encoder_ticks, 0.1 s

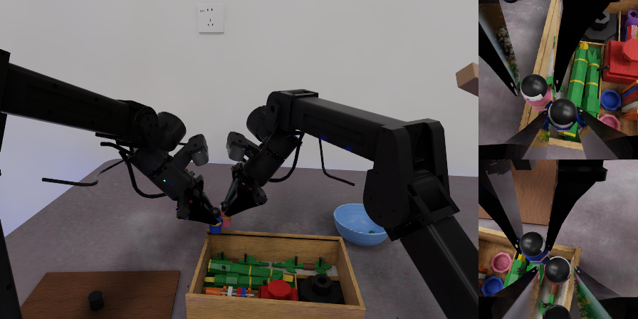R joints 37 140 142 -76 -34 -65, 364 89 143, -18 58 -80, 96 28 -1, 30. L joints -15 92 69 -42 33 53, 334 117 138, 18 -61 -77, -96 -27 0, 23. Camera -195 -17 478, 92 14 -38, 15 -99 0
2471,3640,3664,1184,1660,1308,30,1873,3100,2835,1569,2422,2645,23

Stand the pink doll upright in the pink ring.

2475,3632,3638,1210,1658,1312,14,1874,3100,2834,1568,2422,2646,12
